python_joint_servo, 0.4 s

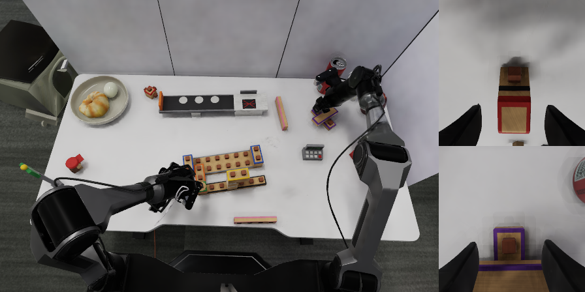R joints -8 141 -123 12 64 -47, 542 -328 56, 24 18 -95, 59 -81 0, 49. L joints -49 98 -48 31 63 40, 216 201 72, 16 48 -86, -95 31 -1, 49. Camera 2 0 859, 42 3 -91, 4 -100 -1
right.servo_j([-0.134, 2.463, -2.143, 0.211, 1.125, -0.825])
right.gripper.move(0.049)
left.servo_j([-0.852, 1.715, -0.842, 0.533, 1.106, 0.700])
left.gripper.move(0.049)

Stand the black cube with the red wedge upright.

left.servo_j([-0.817, 1.749, -0.789, 0.574, 1.019, 0.665])
left.gripper.move(0.050)
